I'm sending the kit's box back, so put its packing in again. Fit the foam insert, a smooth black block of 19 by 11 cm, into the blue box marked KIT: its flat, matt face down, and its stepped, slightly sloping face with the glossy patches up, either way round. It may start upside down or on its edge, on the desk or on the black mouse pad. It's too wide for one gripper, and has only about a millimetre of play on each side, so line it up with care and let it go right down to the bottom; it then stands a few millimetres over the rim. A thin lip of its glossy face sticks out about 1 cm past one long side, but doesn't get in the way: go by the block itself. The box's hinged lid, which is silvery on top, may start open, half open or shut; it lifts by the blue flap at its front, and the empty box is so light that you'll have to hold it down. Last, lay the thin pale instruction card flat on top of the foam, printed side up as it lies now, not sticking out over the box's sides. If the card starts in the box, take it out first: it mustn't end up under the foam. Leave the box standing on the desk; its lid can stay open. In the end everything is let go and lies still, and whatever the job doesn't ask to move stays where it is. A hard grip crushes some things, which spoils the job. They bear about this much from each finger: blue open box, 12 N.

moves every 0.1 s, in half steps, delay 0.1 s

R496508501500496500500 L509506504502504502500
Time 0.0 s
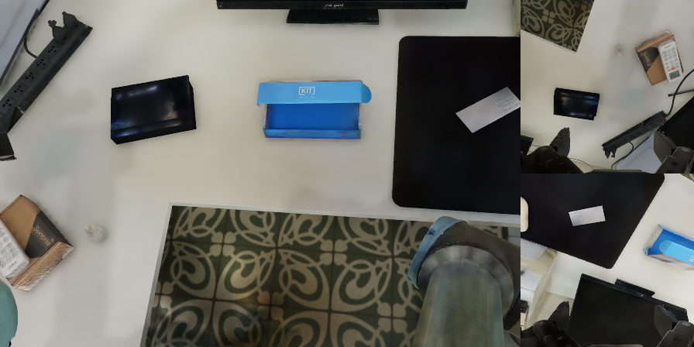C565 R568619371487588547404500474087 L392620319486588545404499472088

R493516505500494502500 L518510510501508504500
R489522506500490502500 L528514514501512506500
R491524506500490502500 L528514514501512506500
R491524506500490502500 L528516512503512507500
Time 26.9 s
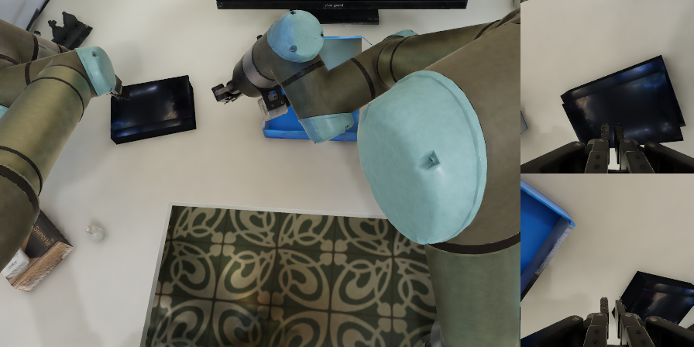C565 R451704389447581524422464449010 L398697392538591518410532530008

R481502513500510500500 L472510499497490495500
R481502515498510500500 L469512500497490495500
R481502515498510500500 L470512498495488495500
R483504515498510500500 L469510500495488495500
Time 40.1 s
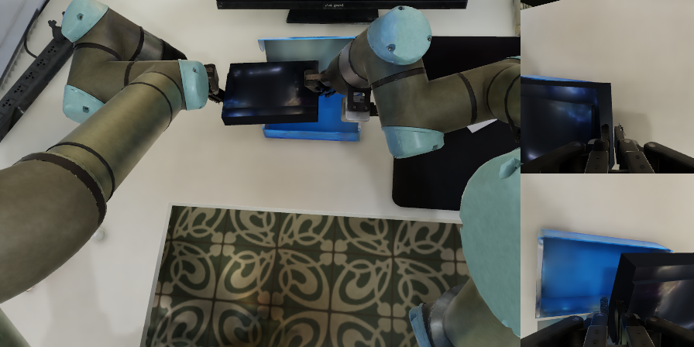C565 R502699385465588533406465493009 L450702388550586503414550509008

R526500491 L533498496
R530500492498502500500 L537498497
R530500492 L537496497
R530500494 L537496497500502498500
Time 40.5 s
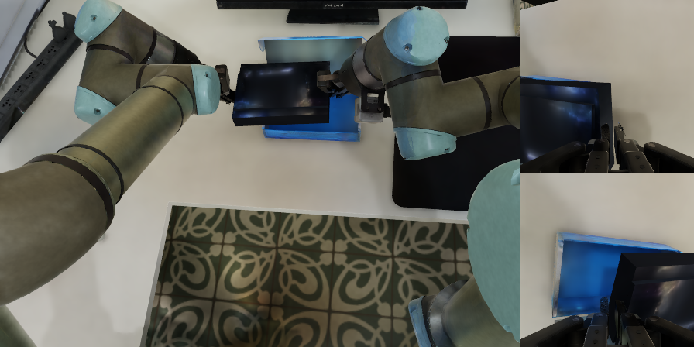C565 R507699384466588533406466494009 L455702387550586503414550509008

R530500492 L537496497
R528500491 L535498497
R526498491 L533498496
R515500495 L521498498
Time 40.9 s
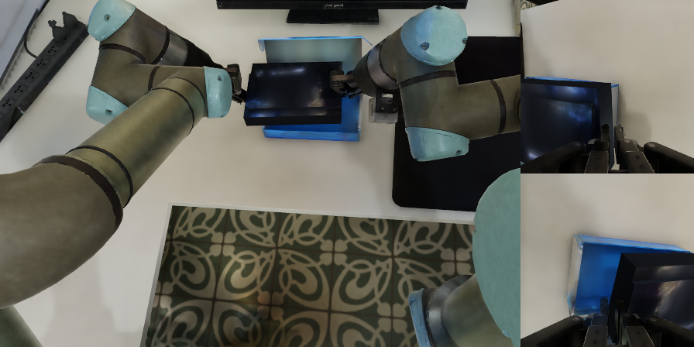C565 R513699383466588533406466495009 L461702386551586503414550510008

R513500496 L518498500500502500500
R513502496 L520500500
R519502496 L524502501
R515502497 L522502500
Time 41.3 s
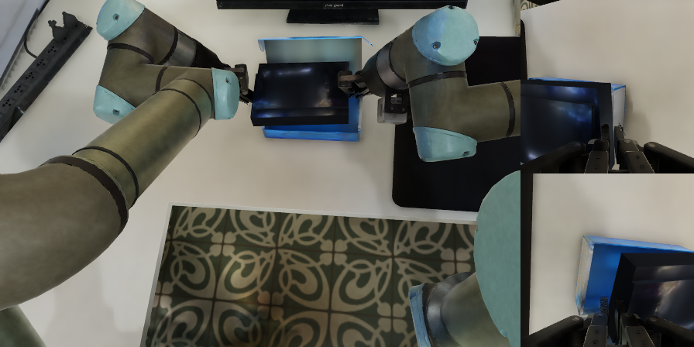C565 R516700383466588533406466495009 L465702386551586502414550510008

R515502497 L520502500
R513502496 L518502500
R511502496500502502500 L518502502
R509502496 L516502501
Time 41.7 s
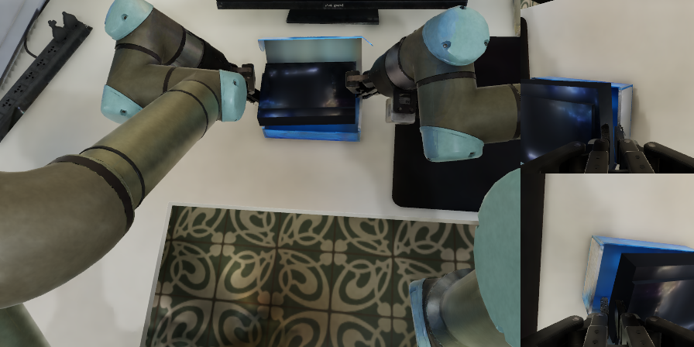C565 R519700382466588533406466495009 L468703386551586502414550510008

R509502498 L514502501
R507500497 L514500501500502500500
R507500497 L512500500
R502502498 L510502502
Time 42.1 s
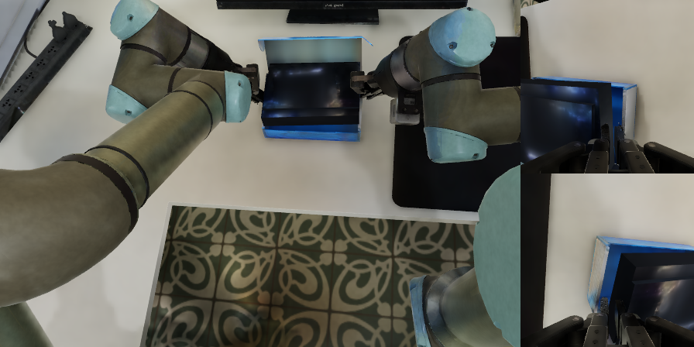C565 R521700382466588533406466496009 L470703386551586502414550511008

R500504500 L507502504
R498504502 L505504505
R498504502 L505502505
R497504504 L503502505
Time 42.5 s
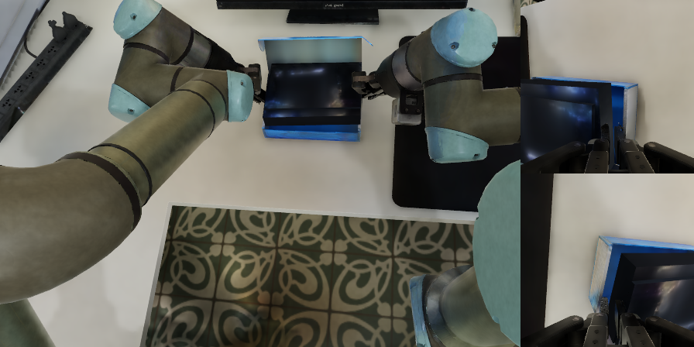C565 R522701383466588533406466496009 L470704387550586502414550511008

R497502504 L503502505
R497502504 L503502505
R497502504 L503502505
R497504504 L503500505
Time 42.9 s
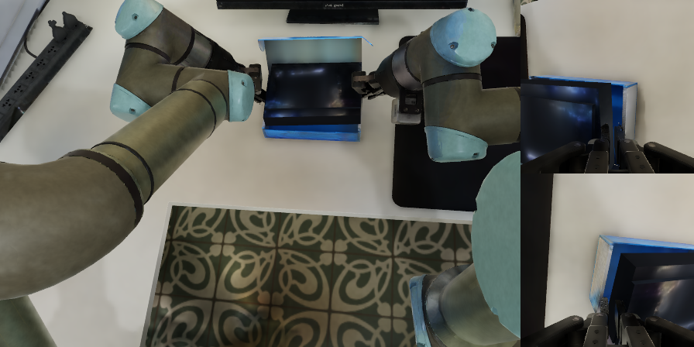C565 R522702383466588533406466496009 L470705387550586502414550511008

R497502504 L503502505
R498502502 L505502505
R497502504 L505502505
R497504504 L503500505
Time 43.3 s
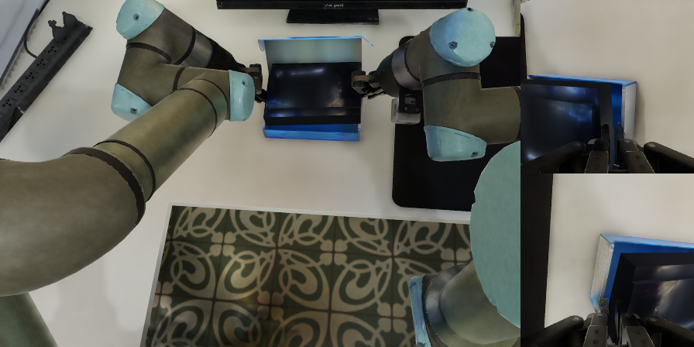C565 R522703384466588533406466496009 L470706388550586502414550511008

L504500503
L504498503
L504498503
L504498501
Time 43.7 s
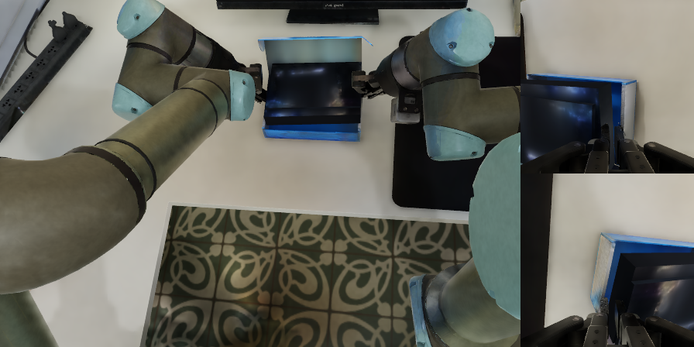C565 R522703384466588533406466496009 L470706388550586502414550511008

L504498501
L504496501
L504496501
L504496501
L504496501
L504496501
L504496501
L504496501
L504496501
R495502493496502501500 L504500501496504499500
R492506488493506503500 L504502501494508499500
R492512488496506501500 L502508502494506499500
R493514495 L502512500
R495512497 L504510501
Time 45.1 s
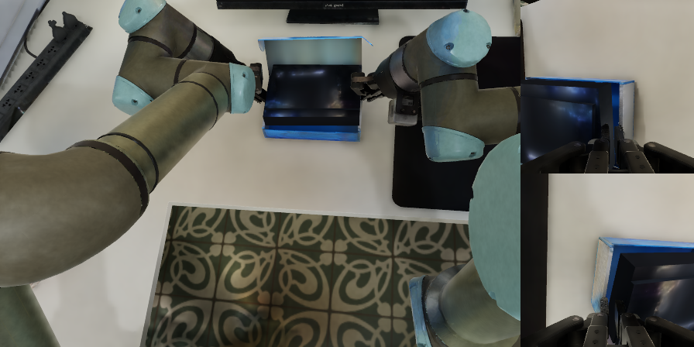C565 R521705383467589532406465500009 L470707389550587498414550512008

R491508502 L501504506
R489504506 L498502510
R488502510 L496500511
R491500506 L499500506
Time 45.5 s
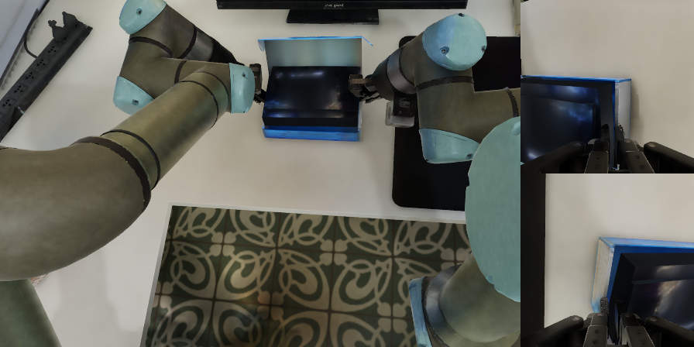C565 R521706384467589532406465500009 L469709390550587498414550512008

R494502501502498502500 L502500502504502501500
R495506497505498503500 L504502499506502501500
R497508495507498504500 L505502497508502502500
R497508495507500504500 L507498497508500500500
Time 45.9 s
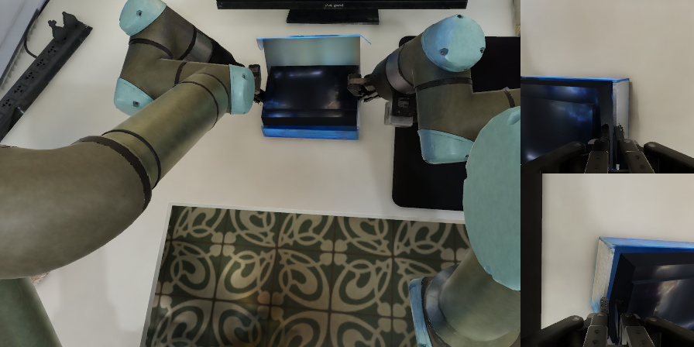C565 R520707385466588534406465498009 L469710390549587499414549513008

R497508495505500503500 L506496499508500500500
R497508495 L504498499506500501500
R497506495504500503500 L506498499
R497504495504500503500 L506498499504502501500
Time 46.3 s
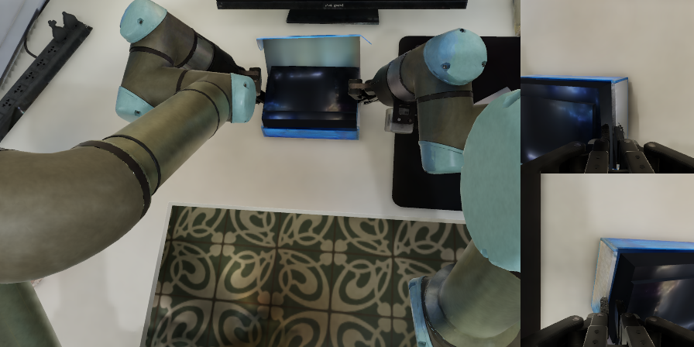C565 R520708384466586537407464497009 L469710390548587503413548515008

R497504495505500503500 L506498499
R496506497 L504498499506502499500
R496506497504498503500 L506498499
R496506497504498503500 L506498499506500501500
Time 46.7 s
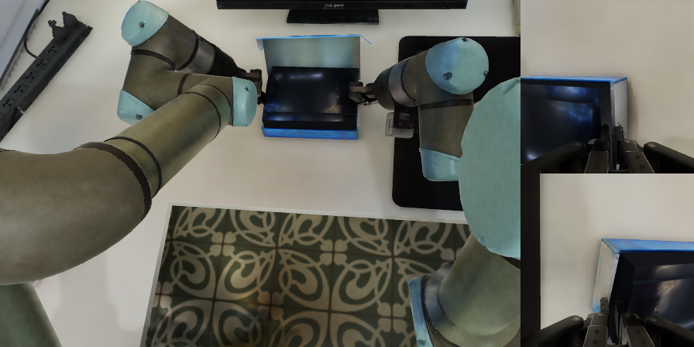C565 R520709384465585540407463497009 L469711390548588505413547516008

R497504495 L506498499
R497504495504500501500 L505498497
R497504495 L504498499
R496506497 L506500499
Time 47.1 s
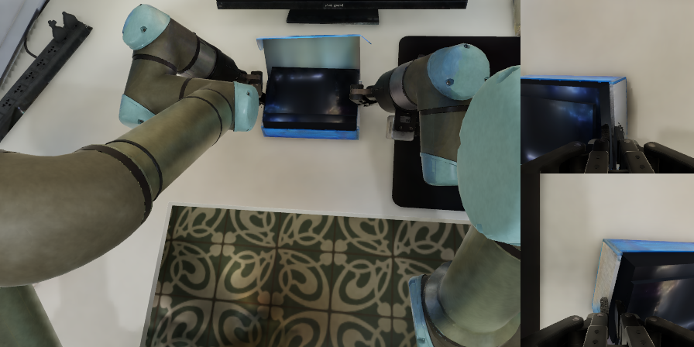C565 R520710384464584542407463496009 L469711390547588507413546517008

R496506497 L506500499
R496506497 L506502499
R497502495 L504502499
R497500495 L504502499
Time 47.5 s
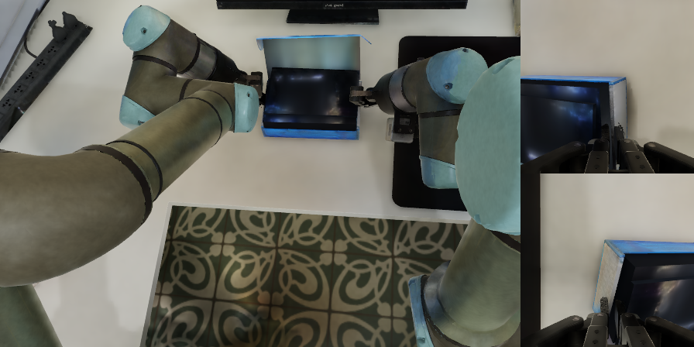C565 R520711384465584542407463496009 L469712390547588507413546517008

R496500497 L506500499
R496498497 L506498499
R496500497 L504498499
R496498497 L504498499
L504498499
R496498497 L504498499
R496500497 L504498499
R496500497 L504498499
L504498499
R496498497 L504498499
R496498497 L504498499
R496498497 L504498499
R496506497 L504504499
R496512497 L504510499
R496516497 L504516499
R496512497 L504512499
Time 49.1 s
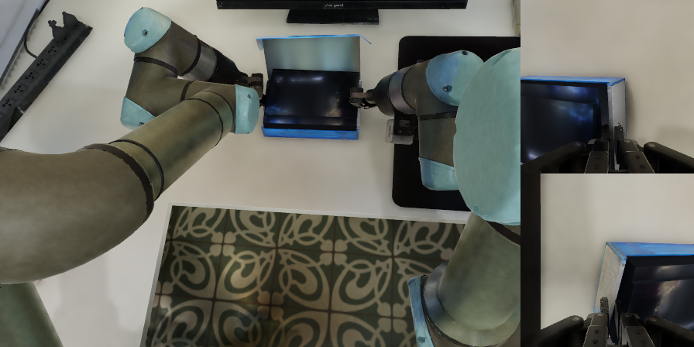C565 R520713384465584542407463496009 L469713390547588507413546517008

R496506497 L504506499
R496502497 L506500499
R500500498 L502500500
R503500496 L498500500
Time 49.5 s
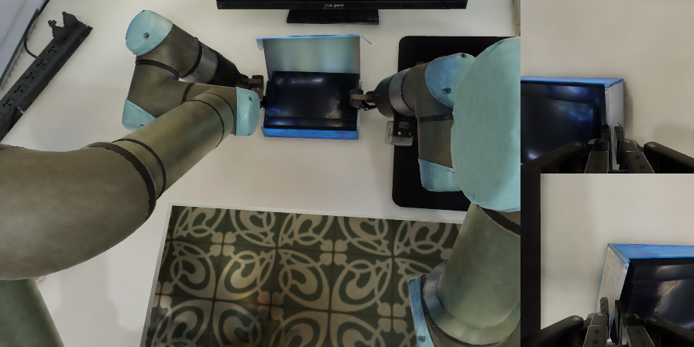C565 R520714384465584542407463496009 L469714390547588507413546517008

R507498497 L496498501
R507496495 L491496502
R509496498 L489494502
R513488496 L485486503
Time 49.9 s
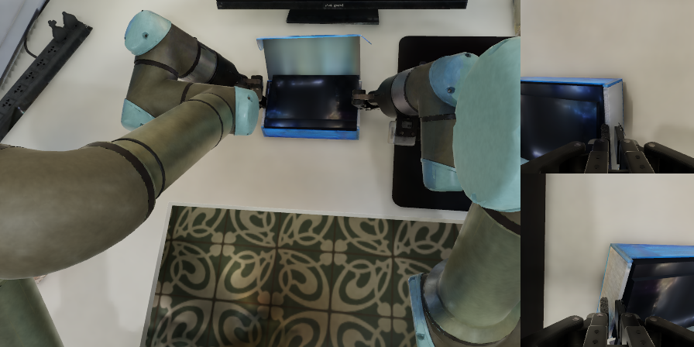C565 R522713384464584542407463495010 L469714390548588506413546517008

R519482496 L481478504
R515480495 L483478505
R507490495 L489488502
R500498498 L496494501
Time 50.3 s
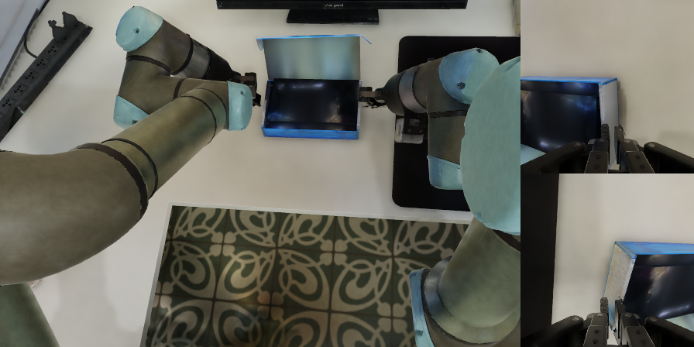C565 R524711383464584542407463495010 L466712390548588506413546517008

L498496502
L498496502
L498496502
L498496502
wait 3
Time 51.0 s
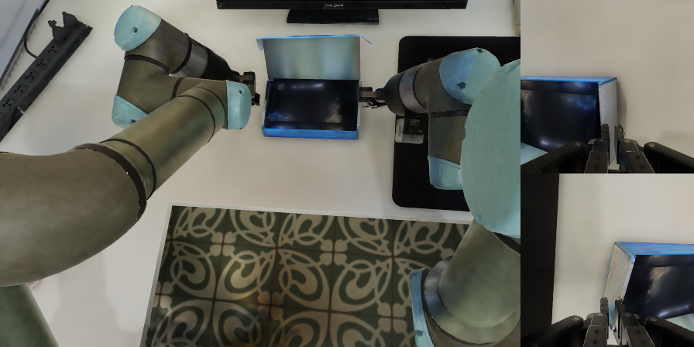C565 R524711383464584542407463495010 L466711390548588506413546517008

hold
R506488499498502500500 L498494500
R512478500496506499500 L494488501
R516470501496508499500 L492484500
R514472503496508499500 L492484500
R520482500494510499514 L494486501
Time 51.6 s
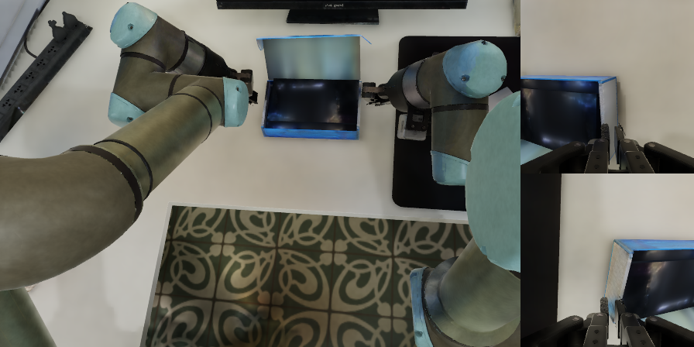C565 R526707383466585541407463499010 L465709390548588507413546517008

R528492501492514498514 L494486501
R535500501490516498514 L492486500
R534498503492516498500 L492486500
R526498501494512499500 L494488501
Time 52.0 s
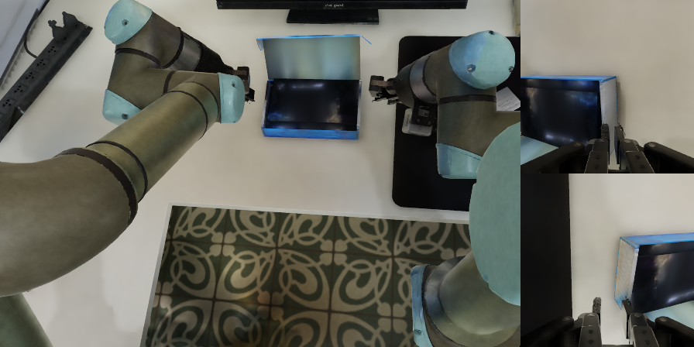C565 R531706382470587539407464509024 L463707390548588507413546517008

R528498501494514499512 L489492502
R529500500492514498512 L482494500
R535498501490516498511 L475496501
R535498501490516498500 L475496501
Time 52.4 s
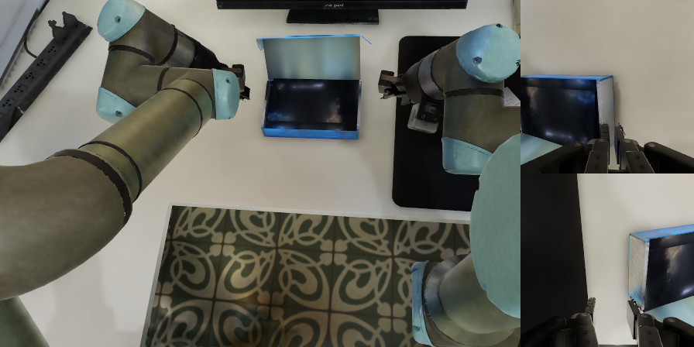C565 R536706382474589538408465518036 L461705390548588507413546517008

R528498501492514498500 L481498502
R526498501492514498512 L483496503
R528498501492514498512 L482496500
R534498503492516498511 L477494502
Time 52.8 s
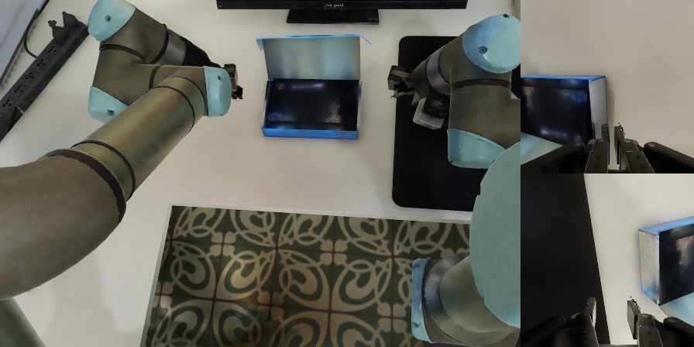C565 R541706382478591535410467529041 L457704391548588507413546517008

R535498501492516498500 L475496501
R526498501494512499500 L481496502
R526498501492514498512 L490498500
R528500501492514498512
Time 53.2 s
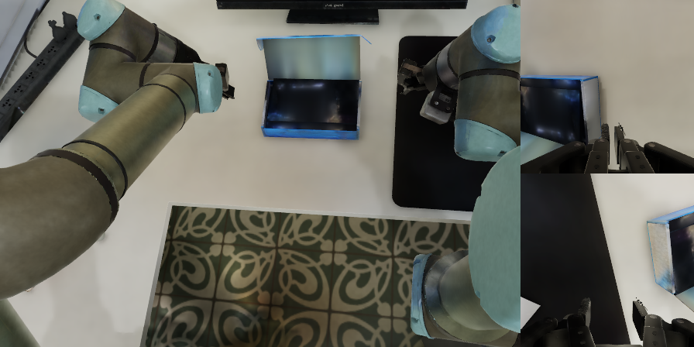C565 R547706382482593532413470538047 L453704391548588507413546517008

R535498501490518498511
R535498501490516498500
R526498501492512498500
R526498501495512497500
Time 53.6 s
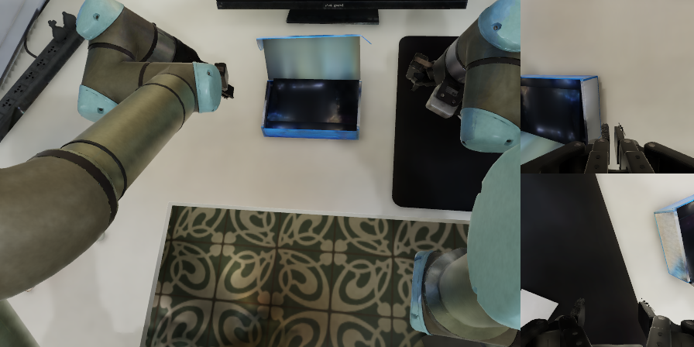C565 R552706382485595528417473548059 L453703391548588507413546517008

R529498500493514496500
R535498501490518498500
R535498501490516498500
R526500501494512499500
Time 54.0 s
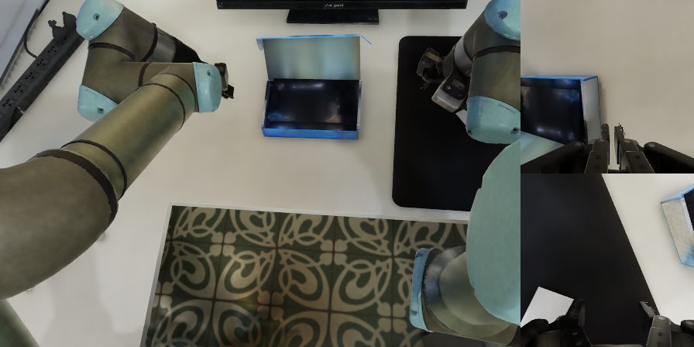C565 R558706382489596524421477557059 L453704391548588507413546517008

R527500499494512499500
R529500500492514498500
R535498501490518498500
R535498501490518498500
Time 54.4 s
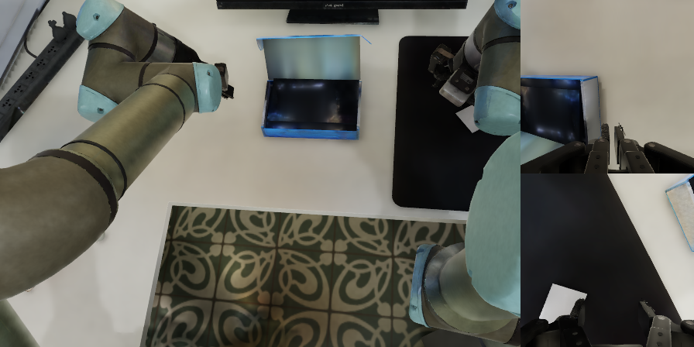C565 R563706381492598521426480564059 L453704391548588507413546517008

R526500501492514498500
R527500499492512498500
R529500500492512498500
R535500499490516498500
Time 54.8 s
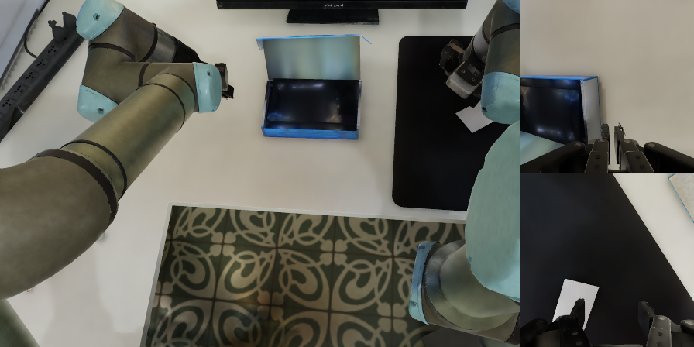C565 R568705381494599516432484572059 L453704391548588507413546517008

R535500501490516498500
R526500501492514498500
R526500501492514498500
R529500500492514498500
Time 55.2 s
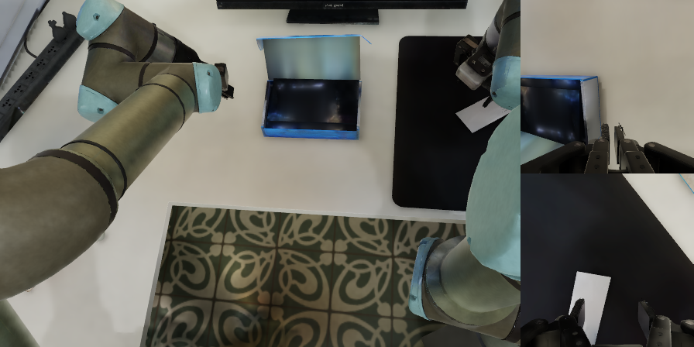C565 R573705381497599511439489579059 L453704391548588507413546517008

R535498499490516498500
R533500498490516498500
R526500501492514498500
R522504500494512499500
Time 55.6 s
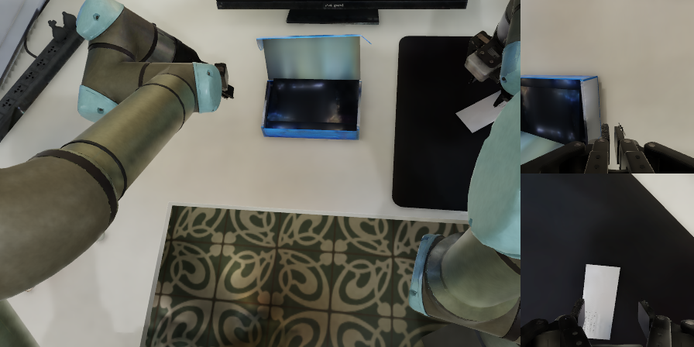C565 R579705381498600506447494585059 L453704391548588507413546517008

R520506500494510499500
R522510500494510499500
R520510502494510499500
R518510500494508499500
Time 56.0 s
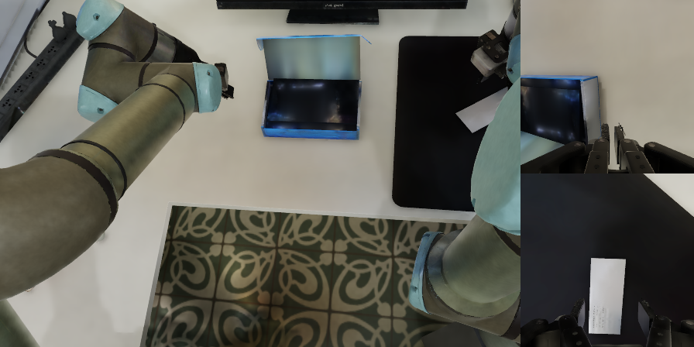C565 R582706380499600502453498588059 L453704391548588507413546517008

R512506500496506499500
R508508500
R502510502
R502514500
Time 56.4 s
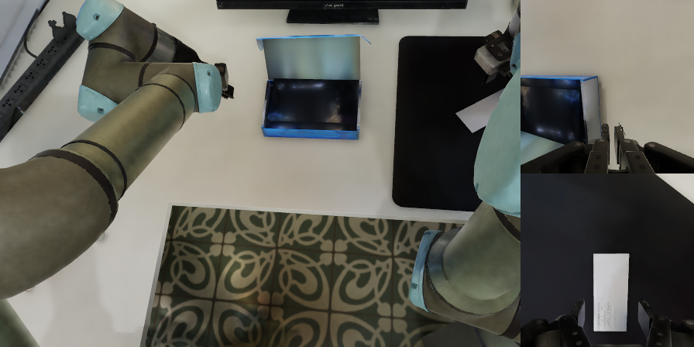C565 R584708380500600500456500590059 L453704391548588507413546517008

R500512500
R500512500
R500510500
R500510500
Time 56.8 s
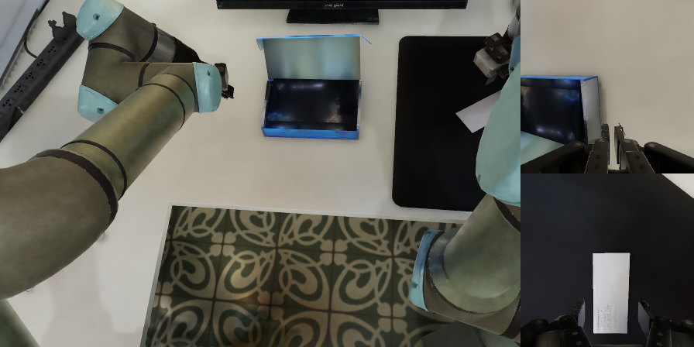C565 R585710381500600500456500590059 L453704391548588507413546517008

R500510500
R500510500
R500508500
R500506500
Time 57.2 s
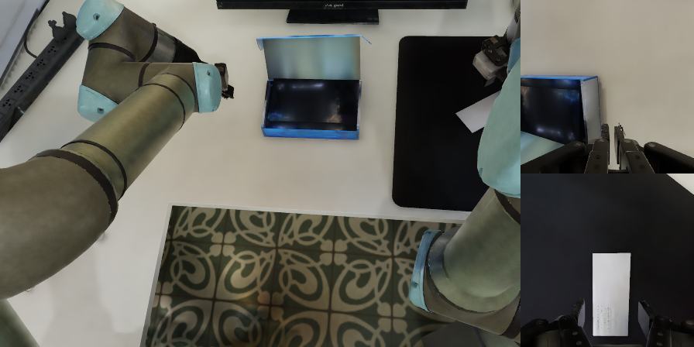C565 R585711381500600500456500590059 L453704391548588507413546517008

R500506500
R500508500
R500508500
R502508500
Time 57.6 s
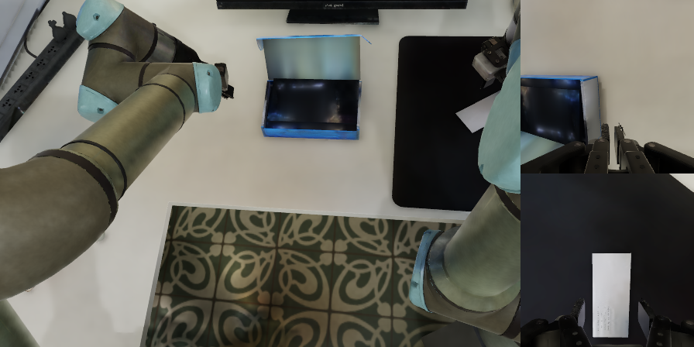C565 R585712381500600500456500590059 L453704391548588507413546517008

R502506500
R500508500
R500508500
R500508500
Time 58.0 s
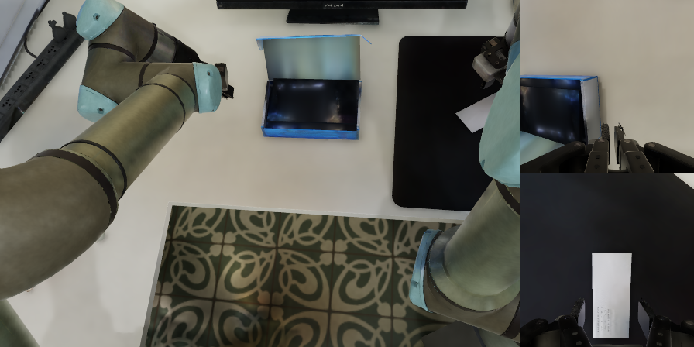C565 R585713381500600500456500590059 L453704391548588507413546517008

R500504500
hold
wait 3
R500510500
R500518500
